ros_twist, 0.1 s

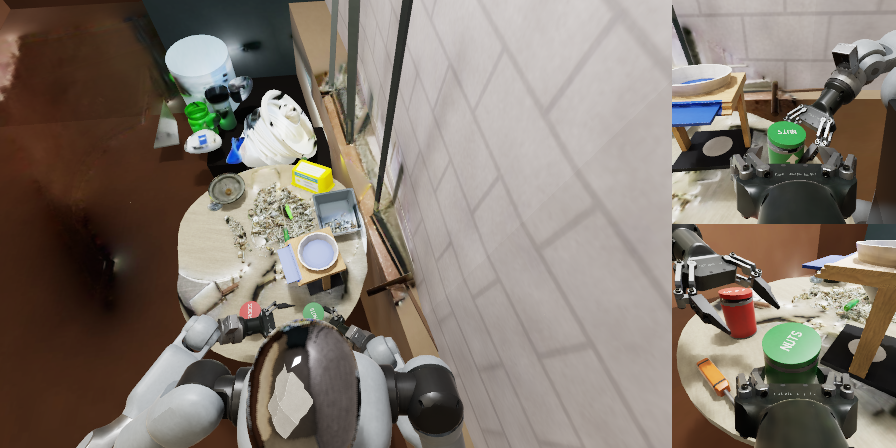R 254 34 49, 50 71 -50, 82 -58 0, 71. L 232 83 121, 24 -87 -43, -97 -26 -1, 83. Camera -13 -34 1281, 45 -1 -89, -2 -100 1

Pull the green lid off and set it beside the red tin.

right_twist: {linear: {x: 0.000, y: 0.000, z: 0.000}, angular: {x: 0.00, y: 0.00, z: 0.00}}
right_gripper: {position: 0.029}
left_twist: {linear: {x: 0.010, y: -0.007, z: -0.003}, angular: {x: -0.02, y: 0.02, z: 0.02}}
left_gripper: {position: 0.084}
